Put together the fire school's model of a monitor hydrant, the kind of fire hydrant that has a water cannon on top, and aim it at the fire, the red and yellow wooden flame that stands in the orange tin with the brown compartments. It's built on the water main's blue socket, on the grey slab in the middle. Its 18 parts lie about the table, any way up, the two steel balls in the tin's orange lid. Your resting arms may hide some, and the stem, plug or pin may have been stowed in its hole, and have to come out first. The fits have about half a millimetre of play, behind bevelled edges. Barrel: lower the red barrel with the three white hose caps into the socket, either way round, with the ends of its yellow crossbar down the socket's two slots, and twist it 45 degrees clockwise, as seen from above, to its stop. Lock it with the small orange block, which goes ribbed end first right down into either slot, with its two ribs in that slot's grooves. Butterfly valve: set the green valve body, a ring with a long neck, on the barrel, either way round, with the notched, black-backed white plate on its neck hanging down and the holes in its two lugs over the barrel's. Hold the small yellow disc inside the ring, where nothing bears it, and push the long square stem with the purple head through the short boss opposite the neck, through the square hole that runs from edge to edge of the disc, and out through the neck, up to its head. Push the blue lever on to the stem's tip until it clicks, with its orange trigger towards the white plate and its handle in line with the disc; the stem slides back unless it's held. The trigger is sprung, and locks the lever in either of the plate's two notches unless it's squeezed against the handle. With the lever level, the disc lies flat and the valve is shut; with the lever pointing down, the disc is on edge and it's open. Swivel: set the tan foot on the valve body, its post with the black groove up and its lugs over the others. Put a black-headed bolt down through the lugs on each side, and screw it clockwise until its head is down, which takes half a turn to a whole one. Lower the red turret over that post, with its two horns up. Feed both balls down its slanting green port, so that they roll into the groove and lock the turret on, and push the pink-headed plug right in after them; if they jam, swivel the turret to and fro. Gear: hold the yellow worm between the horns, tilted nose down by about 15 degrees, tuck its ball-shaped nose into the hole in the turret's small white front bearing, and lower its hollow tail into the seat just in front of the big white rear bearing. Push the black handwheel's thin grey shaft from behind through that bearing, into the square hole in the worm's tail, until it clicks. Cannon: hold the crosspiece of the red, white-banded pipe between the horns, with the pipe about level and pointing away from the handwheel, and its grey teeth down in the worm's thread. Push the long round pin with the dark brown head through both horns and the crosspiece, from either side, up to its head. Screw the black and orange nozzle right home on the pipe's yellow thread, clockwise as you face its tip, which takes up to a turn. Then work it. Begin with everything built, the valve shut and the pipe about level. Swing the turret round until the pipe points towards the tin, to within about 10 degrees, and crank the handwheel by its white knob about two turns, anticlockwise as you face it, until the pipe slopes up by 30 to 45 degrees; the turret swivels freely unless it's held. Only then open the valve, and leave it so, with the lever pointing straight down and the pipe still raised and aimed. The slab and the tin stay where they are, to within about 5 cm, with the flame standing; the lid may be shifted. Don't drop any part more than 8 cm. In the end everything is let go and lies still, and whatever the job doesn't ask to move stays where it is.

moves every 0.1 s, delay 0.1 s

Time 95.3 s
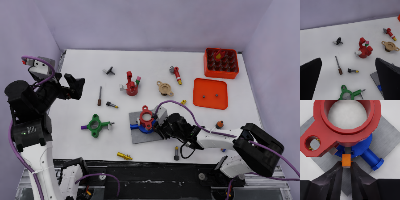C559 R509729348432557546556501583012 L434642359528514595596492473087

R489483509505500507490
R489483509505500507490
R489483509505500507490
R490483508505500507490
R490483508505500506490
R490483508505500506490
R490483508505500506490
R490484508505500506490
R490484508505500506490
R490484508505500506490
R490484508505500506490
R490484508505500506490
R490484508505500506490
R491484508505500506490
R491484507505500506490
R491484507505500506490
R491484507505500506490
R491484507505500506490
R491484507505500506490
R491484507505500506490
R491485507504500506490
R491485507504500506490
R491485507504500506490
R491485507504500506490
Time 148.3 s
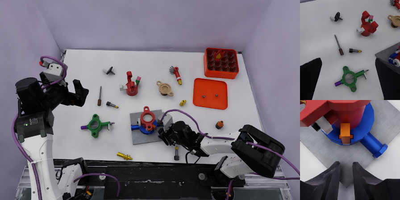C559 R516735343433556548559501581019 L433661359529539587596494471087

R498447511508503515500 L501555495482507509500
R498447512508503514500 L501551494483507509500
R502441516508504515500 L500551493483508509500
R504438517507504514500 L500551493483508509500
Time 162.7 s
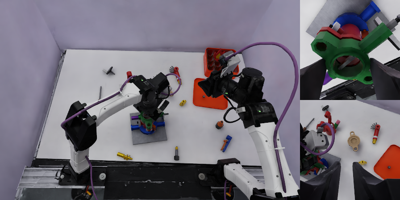C559 R552658367444532576582515555018 L501711355514597520581501441068

L498504499500500499490
L497505498499500500490
L497505498
L497505498
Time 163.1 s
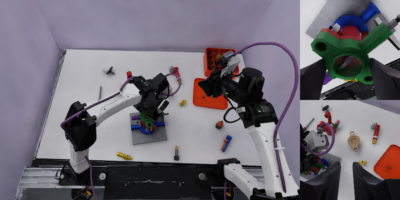C559 R552658367444532576582515555018 L501711356515597521581501441068

L498502500500500500490
L499500501501500499490
hold
hold
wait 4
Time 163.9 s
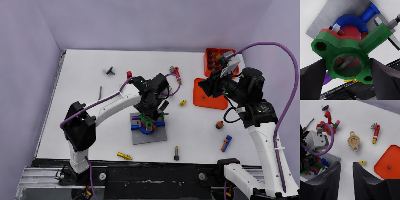C559 R552658367444532576582515555018 L501711356515597521581500441068

hold
hold
hold
L499500501500500500515
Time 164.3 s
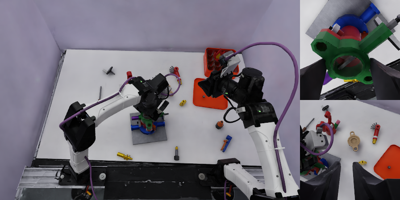C559 R552658367444532576582515555018 L501711356515596521581500441068

L500500500500500500515
L500500500500500500514
hold
hold
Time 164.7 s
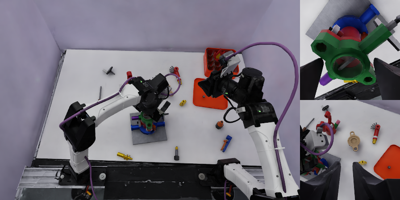C559 R552658367444532576582515555018 L502711356516596522581500441082

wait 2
L496492497499500502500
L494485495497500503500
L498476498499500502500
L504469504501500499500
L509472507502501498500
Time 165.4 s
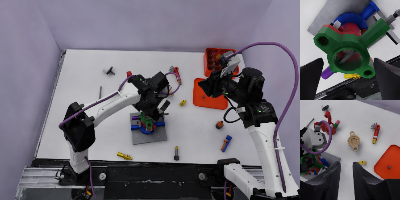C559 R552658367444532576582515555018 L501708355515597521581500441082

L511477508501502498500
L520486514502506496492
L529494520503509494492
L536507524504512493494
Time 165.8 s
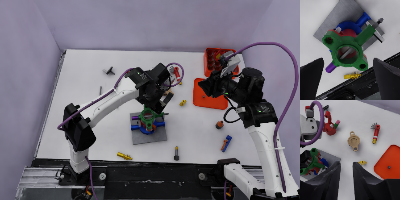C559 R552658367444532576582515555018 L505697359522594527580499439077

L542514527506514490500
L540514526507513490500
L543517527509513488500
L543522528509513488500
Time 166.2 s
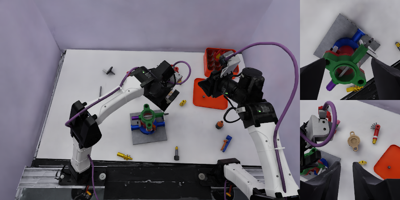C559 R552658367444532576582515555018 L514698365532590529573497431074

L543527528509513489500
L543534528509513490500
L543536528509513490500
L541535527509512490500
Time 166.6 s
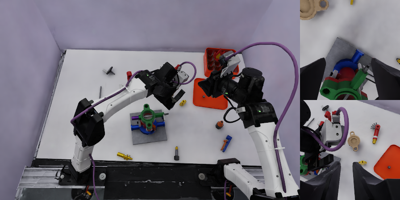C559 R552658367444532576582515555018 L523704371543584533565497424074

L541536526509511490500
L537535524509510490500
L533533521508509491500
L529528518507508493500
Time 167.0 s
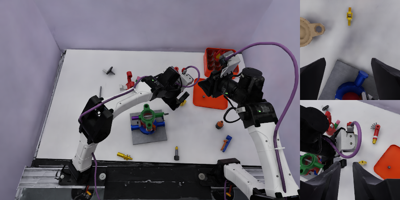C559 R552658367444532576582515555018 L531712377550579535559498419074

L525523515505506494500
L521521513504505495500
L518520509502504496500
L515520508501503497500
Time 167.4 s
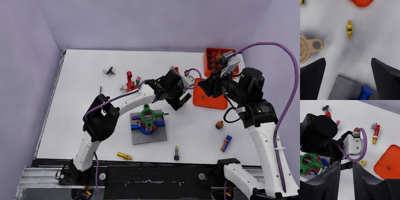C559 R552658367444532576582515555018 L537718381556574537555500417074

L513521506501503498500
L513521505500503499500
L513520505500503499500
L512520505500503499500
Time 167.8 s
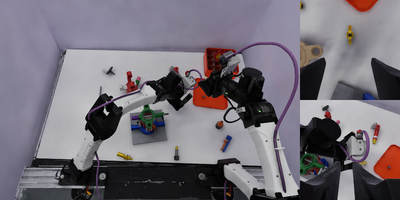C559 R552658367444532576582515555018 L538721382557573537555500416074

L511515505501503498500
L511509505501503497500
L511506504501503497500
L509507503501502498500
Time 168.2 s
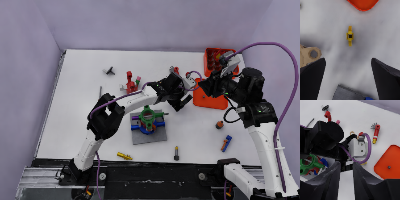C559 R552658367444532576582515555018 L539724383557574537554500416074

L509508502
L508508503
L506509503
L505506502
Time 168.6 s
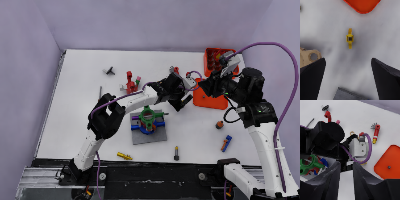C559 R552658367444532576582515555018 L540725384558573537554500416074

L504501501
L503495501
L503493502
L502494502
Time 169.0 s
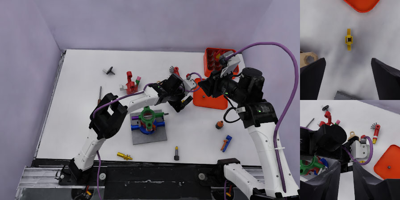C559 R552658367444532576582515555018 L541727384558573536553500415074

L501496501
L500498500
hold
hold
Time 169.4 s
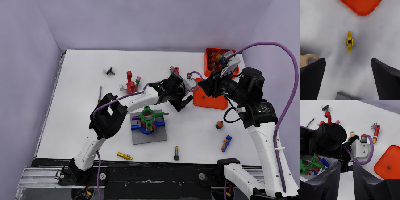C559 R552658367444532576582515555018 L541726384559572537553500415074

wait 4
L502506501500500500460
L505512502500500500460
L505512502500500500460
L507516503500500500485
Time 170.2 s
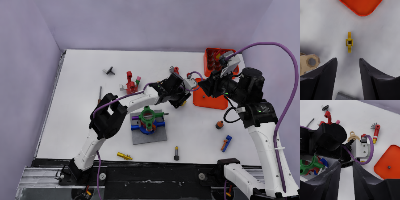C559 R552658367444532576582515555018 L542726385559572537553500415033

L507518503500500500490
L508516503
L507514503
L507513502
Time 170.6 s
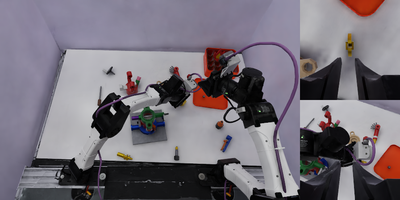C559 R552658367444532576582515555018 L542730385558572537553500415021

L507512502500500500500
L507512502
L507513501
L505511500
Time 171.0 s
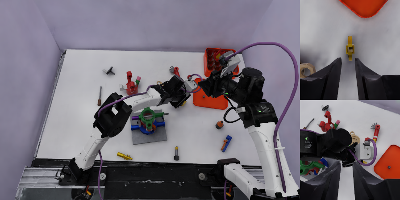C559 R552658367444532576582515555018 L543733386559572537553500415021

L504509499
L504506499
L504505499
L504505499
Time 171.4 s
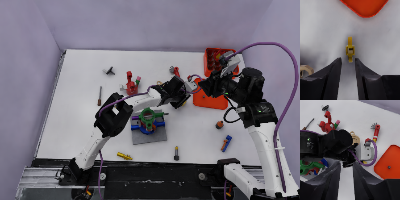C559 R552658367444532576582515555018 L544734386558573537553500415021

L504505499
L503505499
L502504499
L501502500
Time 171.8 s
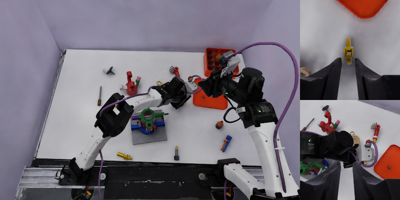C559 R552658367444532576582515555018 L544735386559572536553500415021

hold
hold
L499500501500499501479
L499500501500499501479
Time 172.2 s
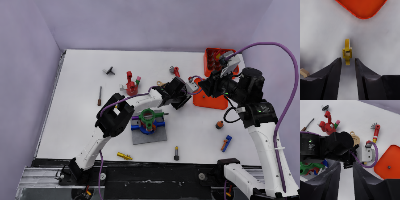C559 R552658367444532576582515555018 L545735386559572536552500415021

L499501500500499501488
L497503499
L497503498
L498502498
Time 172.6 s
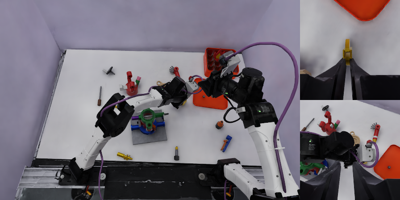C559 R552658367444532576582515555018 L545735387559572537553501415006

L498494498
L498485499
L498471499
L500457500
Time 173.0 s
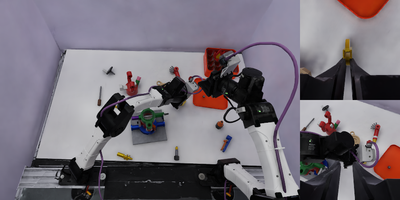C559 R552658367444532576582515555018 L544735386558573537553501415006

L500461500
L499468499
L498476498
L497479498
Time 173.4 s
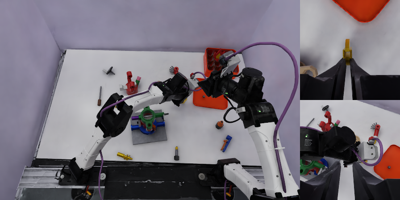C559 R552658367444532576582515555018 L545730387556574536553500415006

L499477500
L500476500502500497496
L501477501502500497496
L501479502502500497496
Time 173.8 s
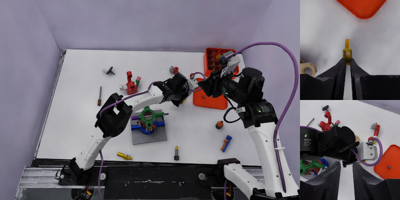C559 R552658367444532576582515555018 L544729386556575535553500415006

L501485502502500498496
L501494501
hold
L500505500
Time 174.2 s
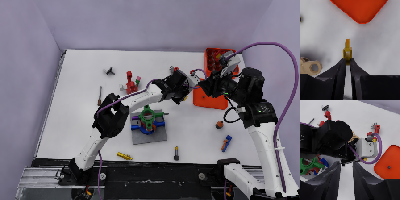C559 R552658367444532576582515555018 L545723386558573537553501415006

L500504501
L500504501
L500504501
L500505500
L500505500
L500505500
L500505500
R492499497501493498500 L495493498500500495496
R484497495502486497500 L491481495500499489496
R477496493503480495500 L483470489501499483496
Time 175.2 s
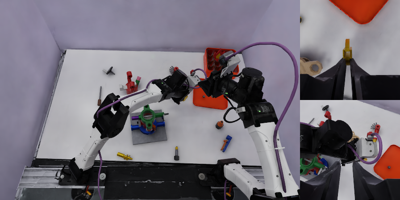C559 R551658367443532576582515556018 L544724386558573537553501415006

R472492491503477495500 L481453486503500477496
R474489489504479496500 L486446493506500476496
R474489487504478497500 L487443496508501474496
R474491485504478497500 L486449493508502474496
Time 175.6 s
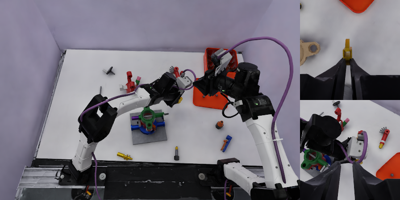C559 R546658367434533567573511567018 L537719380564567537554494416006

R475492486504479498500 L484463488506503478496
R474492485504479498500 L481462486506504478496
R474491485504478499500 L481457486508505477496
R475490486504479499500 L480458485508505478496
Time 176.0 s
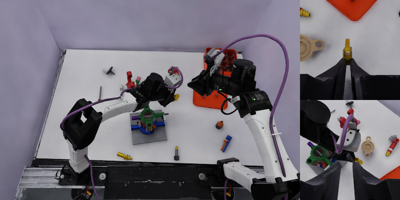C559 R539657366423533555560507580018 L530707377576550541553488416006

R475491486504479499500 L478456484510506478496
R475492484504478500500 L478455483511506479496
R475492484505479500500 L476460481510507480496
R475492484505478501500 L474460479511507481496
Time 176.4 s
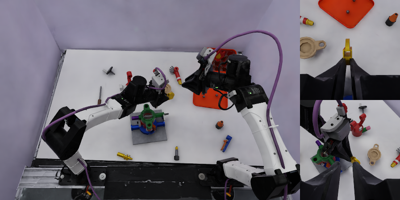C559 R533656365415532542545504589018 L522697372585533542549486414006

R475492483505478501500 L473460479512508482496
R475491484505478502500 L473463477512508483496
R475491483504479502500 L472463477513509484496
R475492483504478503500 L471465475514510485496
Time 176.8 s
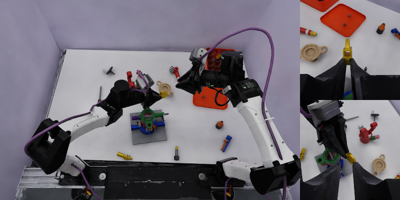C559 R526655363409530528529500596018 L513686367590515541543487411006

R476492483504479503500 L471468475514510487496
R476492483504478503500 L470469474514510489496
R475492482504478504500 L470470472515510490496
R476492482504479504500 L470473472515510491496
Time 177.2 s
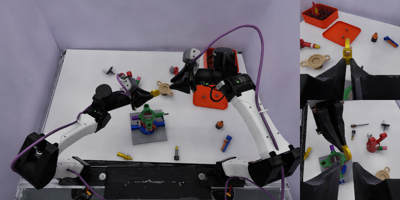C559 R520655362405527514513496599018 L504675362593498537537494407006

R476494481504479505500 L472477473515511493496
R478494483504480505500 L476482476514511496496
R480493484504482505500 L480487478512510497496
R482492486504484505500 L483493480509509498496
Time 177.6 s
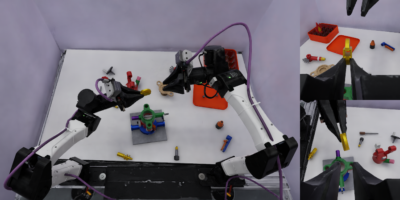C559 R513655359403524499497494600018 L495665356594486530531507405006

R487491487503487505500 L489499484506507499496
R487491487503488505500 L493504489503505500496
R487493488502488505500 L497508493500503501496
R487494488502488504500 L498511496
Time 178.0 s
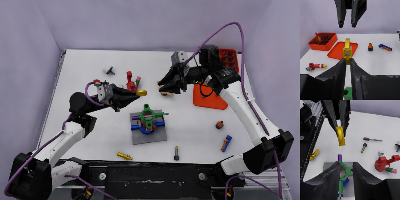C559 R509656358403522491488491599018 L492661352596481522525515404006

R487495489502489504500 L498512498497500501496
R488494489502489504500 L498513499497500501496
R489494488502489504500 L498513500497500501496
R489494488501489504500 L498511500497500501496
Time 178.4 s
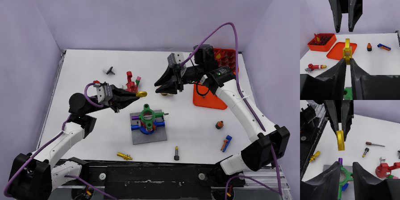C559 R506656357403520484482489598018 L492662351596482521524515404006

R492494489501491503500 L499506501
R494493490500493503500 L499503501
R497492490500494503500 L500502501
R497491490500495502500 L500502501
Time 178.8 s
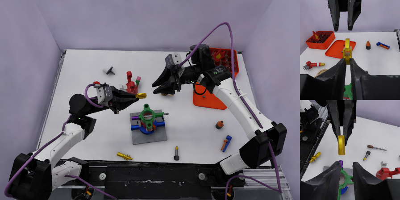C559 R504657357404519481478488597018 L491664351596482521524514404006

R498493490499495502500 L500502501
R498493490499496502500 L500502501
R498495491499496501500
R499496494
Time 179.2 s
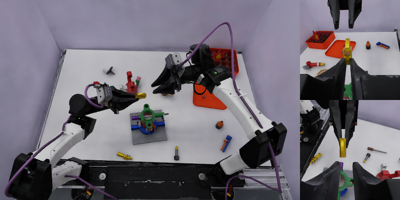C559 R504656356404518479476487596018 L491664351596482521524514404006

R500497496
hold
R501504500
R501504501
